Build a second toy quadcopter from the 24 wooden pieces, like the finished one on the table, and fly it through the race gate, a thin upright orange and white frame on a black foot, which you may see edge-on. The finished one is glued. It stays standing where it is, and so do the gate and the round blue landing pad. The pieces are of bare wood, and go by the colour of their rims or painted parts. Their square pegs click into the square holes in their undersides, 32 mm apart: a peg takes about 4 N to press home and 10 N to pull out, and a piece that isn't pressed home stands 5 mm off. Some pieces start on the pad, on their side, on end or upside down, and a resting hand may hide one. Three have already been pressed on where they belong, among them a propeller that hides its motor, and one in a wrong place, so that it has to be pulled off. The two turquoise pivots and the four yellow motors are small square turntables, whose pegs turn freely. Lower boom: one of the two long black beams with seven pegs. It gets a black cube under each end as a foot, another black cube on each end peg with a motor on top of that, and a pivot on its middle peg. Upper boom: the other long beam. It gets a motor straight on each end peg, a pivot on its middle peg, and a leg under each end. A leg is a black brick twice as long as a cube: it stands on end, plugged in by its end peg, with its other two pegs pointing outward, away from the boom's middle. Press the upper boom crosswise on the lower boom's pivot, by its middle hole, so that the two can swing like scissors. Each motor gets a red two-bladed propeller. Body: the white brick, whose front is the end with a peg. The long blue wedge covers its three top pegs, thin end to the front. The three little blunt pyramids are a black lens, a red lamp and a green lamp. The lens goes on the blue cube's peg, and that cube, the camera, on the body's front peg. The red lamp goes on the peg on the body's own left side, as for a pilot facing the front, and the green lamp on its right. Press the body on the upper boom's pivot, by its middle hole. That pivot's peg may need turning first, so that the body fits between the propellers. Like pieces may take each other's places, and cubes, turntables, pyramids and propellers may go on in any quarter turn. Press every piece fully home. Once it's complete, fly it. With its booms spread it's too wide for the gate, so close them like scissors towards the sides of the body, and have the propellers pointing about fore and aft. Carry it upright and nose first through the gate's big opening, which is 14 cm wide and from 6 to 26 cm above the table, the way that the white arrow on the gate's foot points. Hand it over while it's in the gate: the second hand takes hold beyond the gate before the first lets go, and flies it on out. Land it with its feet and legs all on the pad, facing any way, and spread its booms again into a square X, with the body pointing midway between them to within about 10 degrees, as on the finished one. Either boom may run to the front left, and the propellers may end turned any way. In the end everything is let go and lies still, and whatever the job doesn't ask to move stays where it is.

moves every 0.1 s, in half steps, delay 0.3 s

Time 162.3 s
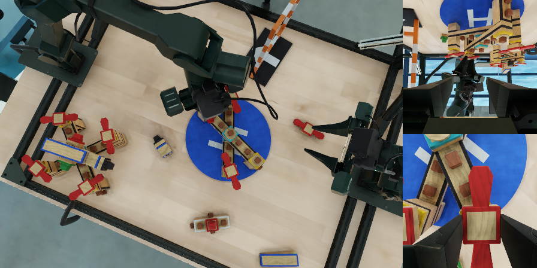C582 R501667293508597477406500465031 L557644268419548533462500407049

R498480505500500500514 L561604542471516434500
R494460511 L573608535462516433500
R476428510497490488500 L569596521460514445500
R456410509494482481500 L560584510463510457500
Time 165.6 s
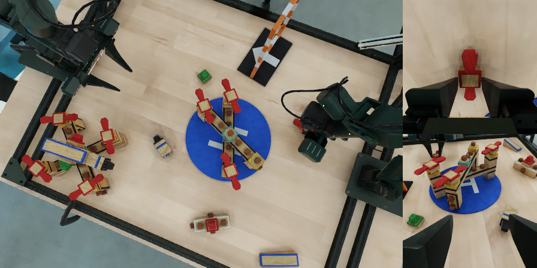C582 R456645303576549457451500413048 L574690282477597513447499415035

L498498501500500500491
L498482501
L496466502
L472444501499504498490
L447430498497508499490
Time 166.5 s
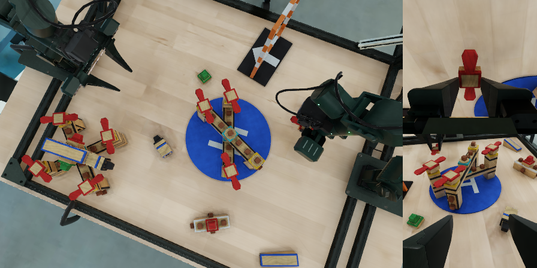C582 R456645303576549457450500413048 L566679281479597512444499417031

L401438432501516502490
L406442424503516503490
L428460430502514504490
L447474440502512504490
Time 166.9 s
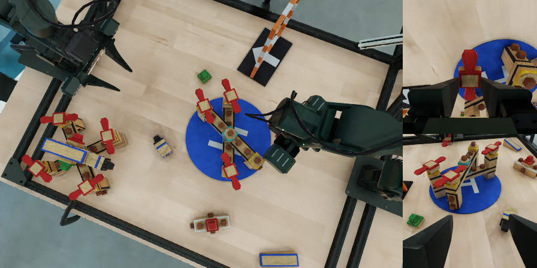C582 R456645303576549457450500413048 L546665272482597514435499424031

L473502466501506502490
L487518484
L497518499
L499506498
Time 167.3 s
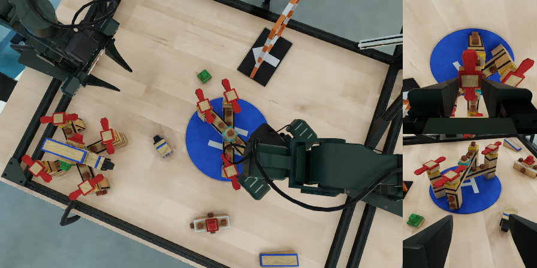C582 R456645303576549457450500413048 L533658259481597517428498431031

hold
hold
hold
L498506501
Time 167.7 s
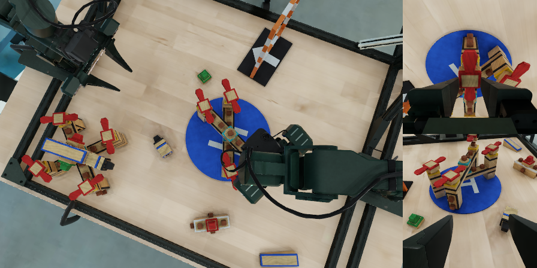C582 R456645303576549457450500413048 L532660258481597518428498431031

L498512501503502501490
L498510501
L500508500
L500506500
L500508500
L500506500
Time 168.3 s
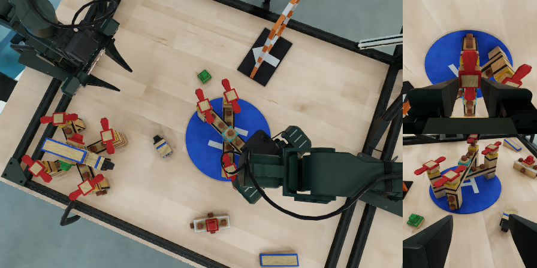C582 R456645303576549457450500413048 L531662258481596519428499431031

L500504500
L499502498
L501502497
L504502498
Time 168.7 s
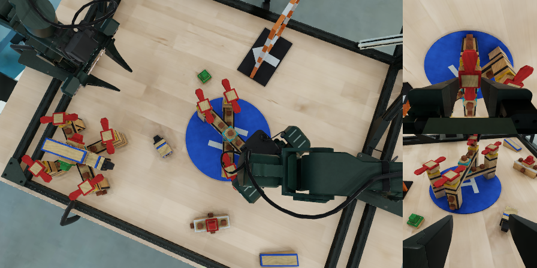C582 R456645303576549457450500413048 L531663258480596519427499431031

L504500500
L503502501
L500502504
L496502502
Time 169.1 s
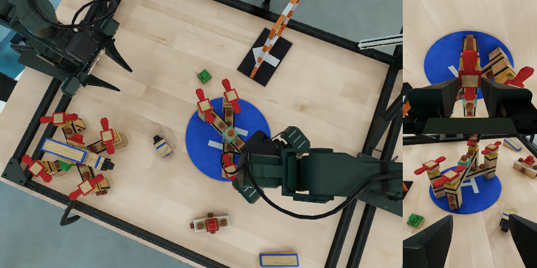C582 R456645303576549457450500413048 L532663258480596519427499431031

L495500498
L497504499
L502508499
L502512499
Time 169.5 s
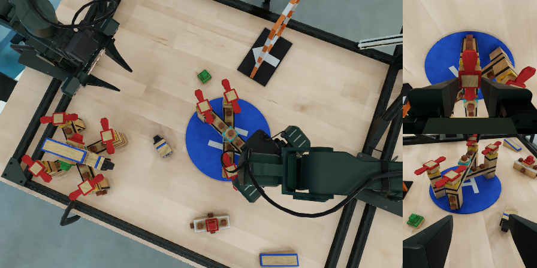C582 R456645303576549457450500413048 L532664259481596519427499431031

L502512499
L504510498499500498490
L504510498
L502508499
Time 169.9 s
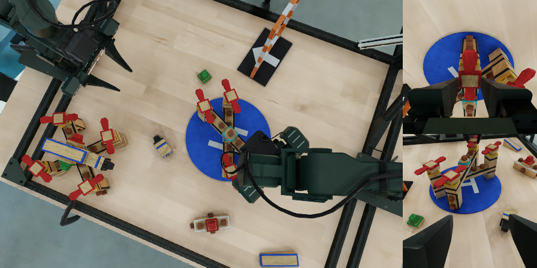C582 R456645303576549457450500413048 L531665258480596519428499431031

L504506500
L503506501
L502506499
L500500500
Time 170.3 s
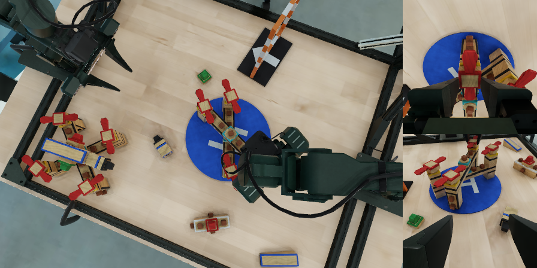C582 R456645303576549457450500413048 L531665258480596519428498431031

L500496500
L498498501500512500490
L500500500500522500490
L500500500500538500490
L501500502500550500490
